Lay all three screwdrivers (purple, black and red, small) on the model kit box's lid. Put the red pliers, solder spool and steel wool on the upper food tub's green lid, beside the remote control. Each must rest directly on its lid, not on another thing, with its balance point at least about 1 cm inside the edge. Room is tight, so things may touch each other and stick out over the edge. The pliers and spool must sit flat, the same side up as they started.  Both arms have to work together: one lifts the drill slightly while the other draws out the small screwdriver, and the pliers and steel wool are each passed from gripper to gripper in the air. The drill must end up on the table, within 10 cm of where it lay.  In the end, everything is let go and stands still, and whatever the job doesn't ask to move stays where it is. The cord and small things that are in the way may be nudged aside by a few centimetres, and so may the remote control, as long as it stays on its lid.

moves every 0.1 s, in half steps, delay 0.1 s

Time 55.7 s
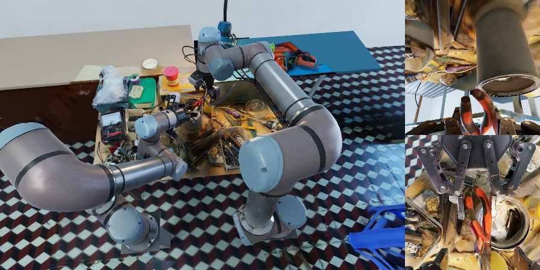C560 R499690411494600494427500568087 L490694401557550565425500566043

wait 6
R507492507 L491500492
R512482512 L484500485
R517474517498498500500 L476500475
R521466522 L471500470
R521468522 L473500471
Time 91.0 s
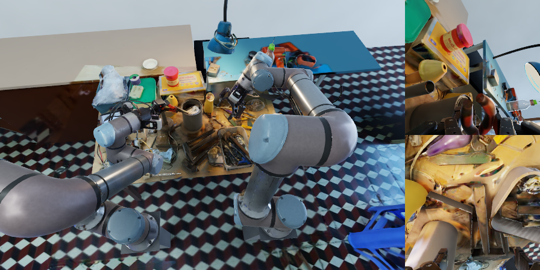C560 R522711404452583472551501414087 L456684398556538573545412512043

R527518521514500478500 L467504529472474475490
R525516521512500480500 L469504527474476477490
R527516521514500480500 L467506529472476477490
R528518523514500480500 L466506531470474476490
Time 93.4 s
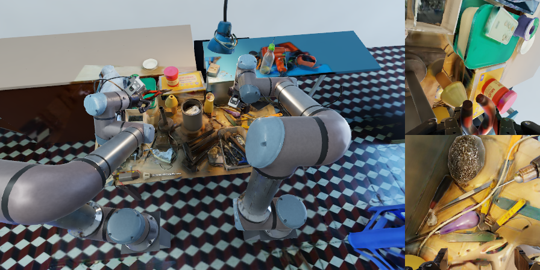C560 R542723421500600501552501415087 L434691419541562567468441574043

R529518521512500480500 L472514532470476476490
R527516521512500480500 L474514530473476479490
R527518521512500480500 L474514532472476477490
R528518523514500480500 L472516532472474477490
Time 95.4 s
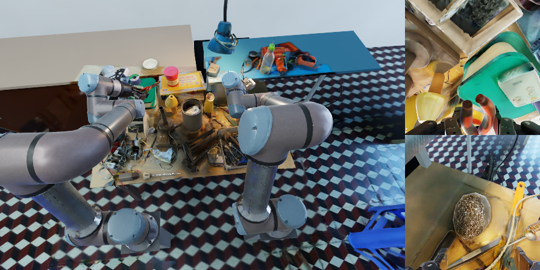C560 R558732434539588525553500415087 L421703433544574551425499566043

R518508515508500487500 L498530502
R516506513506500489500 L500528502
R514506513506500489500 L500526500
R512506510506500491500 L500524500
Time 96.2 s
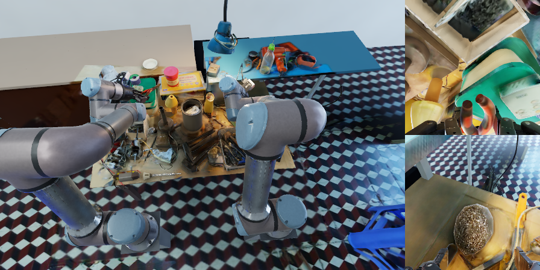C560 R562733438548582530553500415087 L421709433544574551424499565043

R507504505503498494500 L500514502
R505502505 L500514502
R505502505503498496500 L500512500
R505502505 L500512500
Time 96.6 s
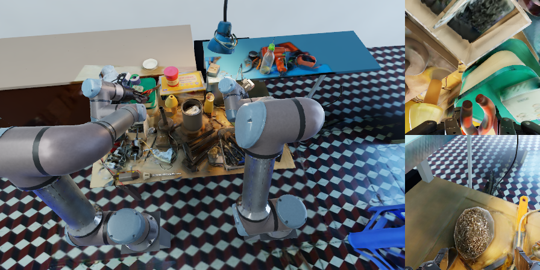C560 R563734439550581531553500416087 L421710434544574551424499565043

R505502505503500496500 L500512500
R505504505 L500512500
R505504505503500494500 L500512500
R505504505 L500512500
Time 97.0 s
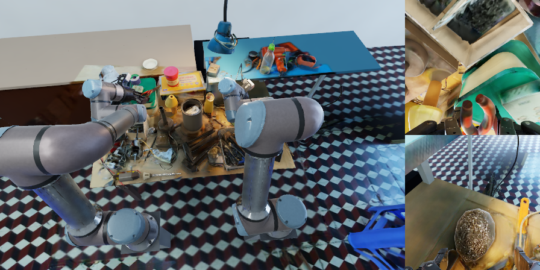C560 R564734440551580533554500416087 L421712434544574551424499565043

R505502505 L500512500
R505502505503500494500 L500512500
R506502503 L500512500
R503502505 L500512500
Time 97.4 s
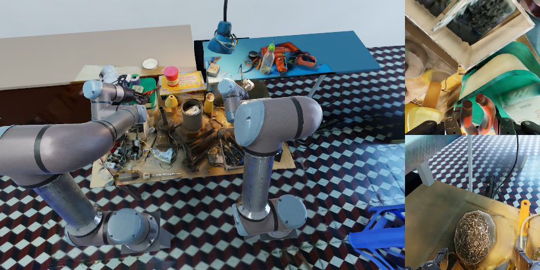C560 R564734440552579533554500416087 L421713434544574551424499565043

L500510500
L500508500
L500506500
L500504500
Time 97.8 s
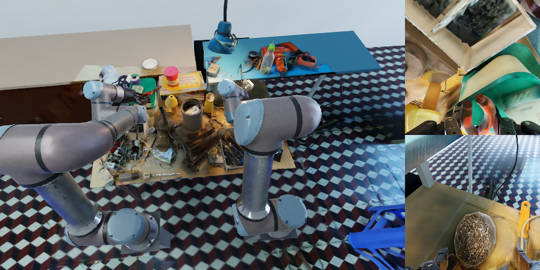C560 R565734441553578534554500416087 L421713434544574551424499565043

hold
hold
hold
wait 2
L500500500500500500514
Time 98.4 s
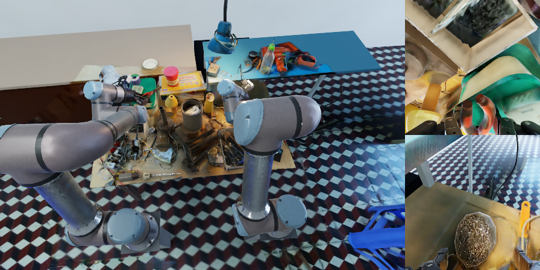C560 R565734441553578534554500416087 L421714434544574551424500565043

L500500500500500500512
L500500500500500500512
L500500500500500500512
L500500500500500500512
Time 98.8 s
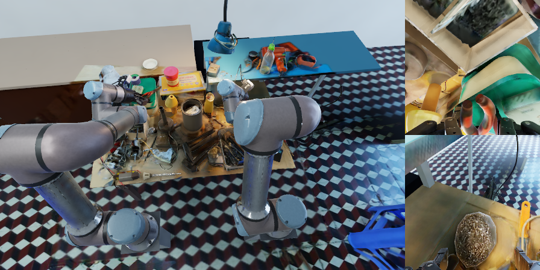C560 R565734441553578534554500416087 L421714434544574551424500565050

hold
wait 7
R506506503 L500488500
R509512508500502498500 L500476500
R512518510 L502464500
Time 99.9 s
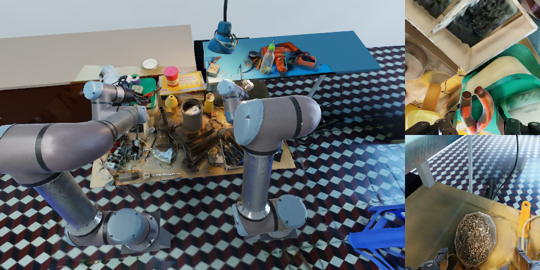C560 R565735441553578534554500416087 L421714433544574551424500565055

R514524515500504498500 L502450502500502500500
R515526517 L502446502
R517526517 L504446501
R514522515500504500500 L504452501
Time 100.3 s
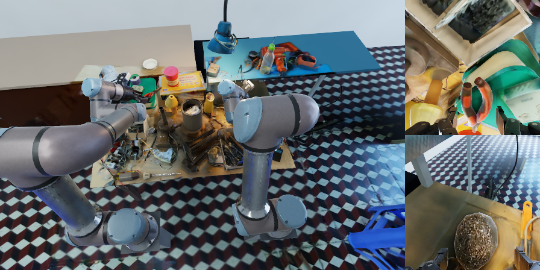C560 R566737442554577533553500415087 L421710433544575550424500565055

R514522515 L508452499498504502500
R514524515 L512454500497506504500
R515526517500504500500 L516452499497508506500
R515528517 L518450499495510507500
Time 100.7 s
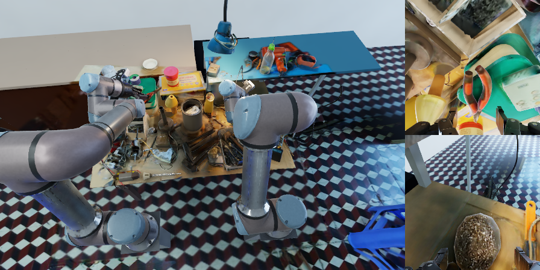C560 R568739444554577533552500415087 L422705433544575549425501566055

R514522515 L516460499497508506500
R512522512 L519460497497510506500
R512522510 L521462498495510505500
R513522508 L523464498495512507500
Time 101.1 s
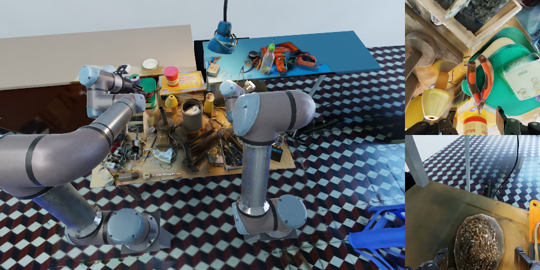C560 R570742446555577532551500414087 L424700433544578546428500569055

R513522508 L523464498495512507500
R513522508 L523466498495512507500
R513520508 L521468498495512507500
R511520508 L519470497497510506500
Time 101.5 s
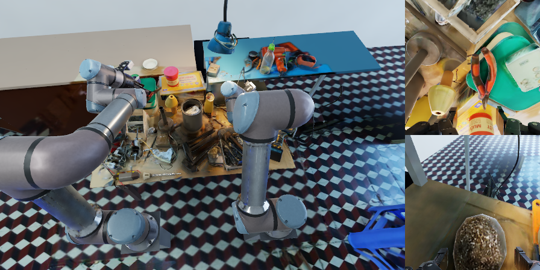C560 R571744446555577532551500414087 L426697433544580542431500572055

R509518506500502500500 L517472497497510506500
R509516506 L516474499497508506500
R507514505 L514476498497508504500
R507512505 L514478498497506504500
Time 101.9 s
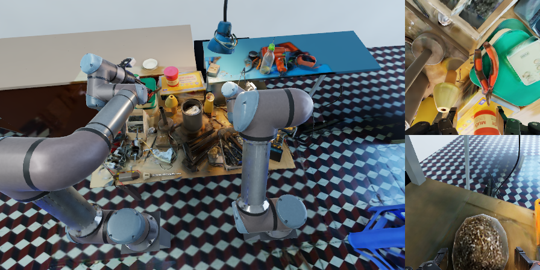C560 R572747447555577532551499414087 L428694433543582538434500575055

R507512505 L512478500497506504500
R506510503 L510482500499506504500
R506510503 L508482499
R506510503 L508484499500504502500
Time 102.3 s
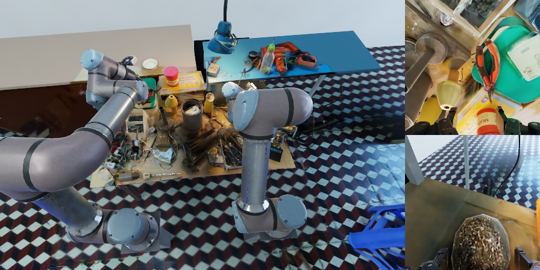C560 R573748448555577531550500413087 L430692432543583536436500576055

R506508503 L508484499
R504508503 L508486499500504502500
R504508503 L508486499
R504508503 L508486499500504502500
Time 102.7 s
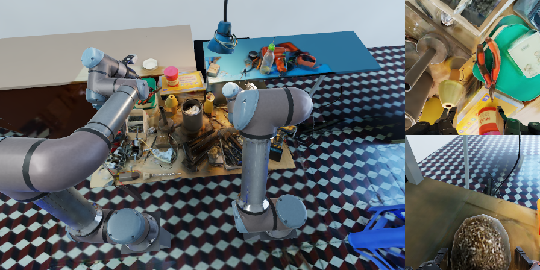C560 R573749448555577531550500413087 L430691432543583535437500577055

R504508503 L506486499
R504506503 L506486499500504502500
R504506503 L506486499
R504506503 L506486499500504502500
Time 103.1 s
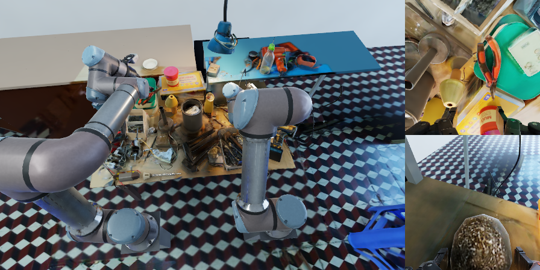C560 R574749448555577531550500413087 L431690432542584534438500578055

R504506503 L506488499
R504508503 L506488499500504502500
R504508503 L506488499
R504508503 L506488501
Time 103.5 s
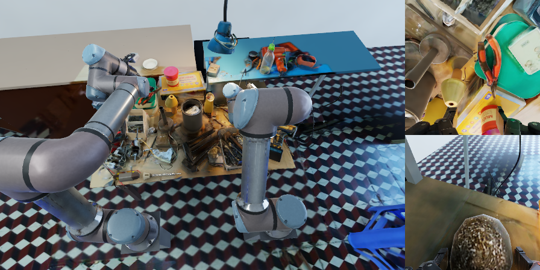C560 R574750448555577531550500413087 L432690432542584533439500579055

R502506502 L506488501
R502504502 L504490501
L504492501
L502492500
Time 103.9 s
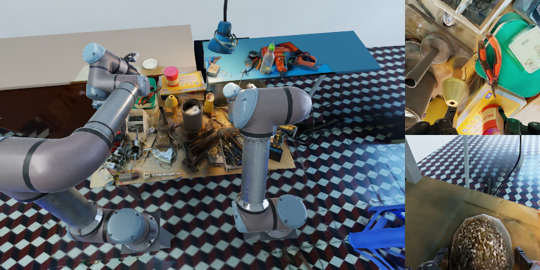C560 R574750449555577531550500413087 L432689432542585532439500579055

L502494500
L502494500
hold
hold
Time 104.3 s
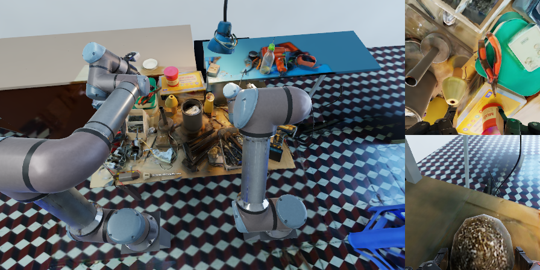C560 R574751449555577531550500413087 L432688432542585533439500579055

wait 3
R500502500
R500504498
R500504498
R500506498
R500508498
R500508498
R500508498
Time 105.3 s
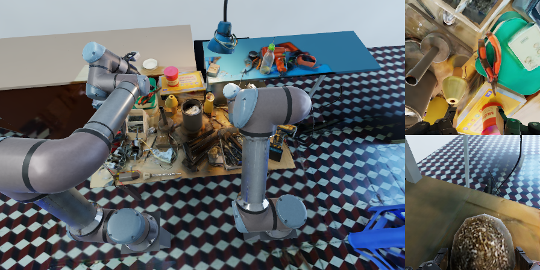C560 R574751449555577532550500413087 L432688432542585533439500580055

R500510498
R500508498
R500508498
R500508498
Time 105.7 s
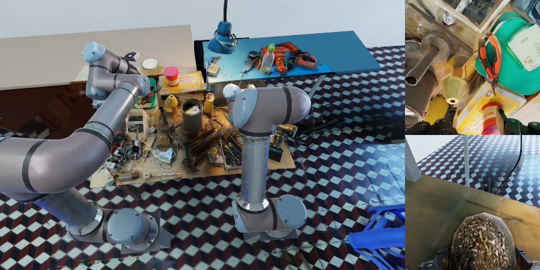C560 R574752449555577532550500413087 L432688432542585533439500580055

R500508498
R500508498
R500500500
hold
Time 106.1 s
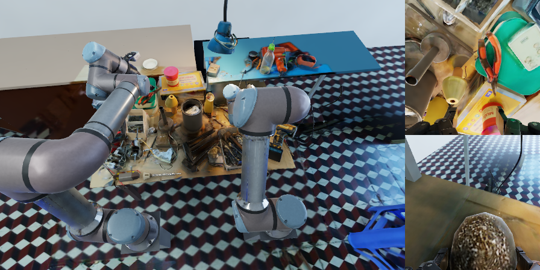C560 R575752449555577532550500413087 L432688432542585533439500580055

R500498500
R500496498
R500494498
R500492498
R500492498
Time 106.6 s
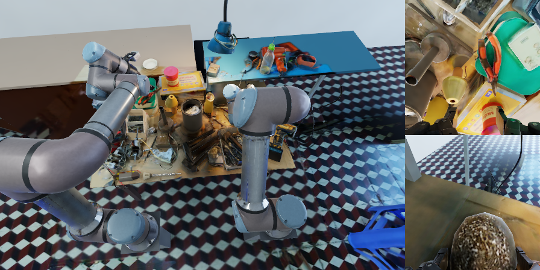C560 R575752449555577532550500413087 L433688432542585533439500580055

R500494498
R500496498
hold
hold
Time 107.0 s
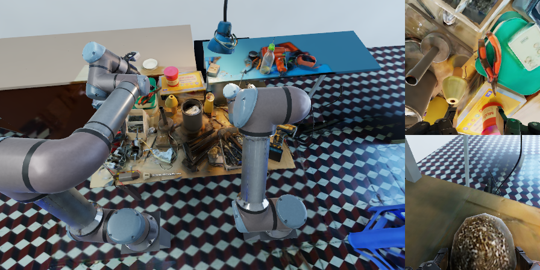C560 R575752449555577532550500413087 L433688432542585533439500580055

hold
R498498498500500500464
R498500498500500500464
R498500498500500500464
hold
